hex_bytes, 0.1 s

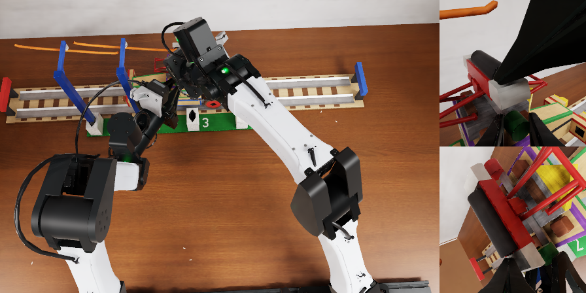R -100 693 464, -48 70 53, 49 71 -50, 0. L -105 735 452, 51 -3 86, 86 0 -51, 20. Camera 899, 0 93 37, 100 0 0

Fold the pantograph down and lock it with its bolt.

800800800800800800FFF7FF7FB801800800800DBF
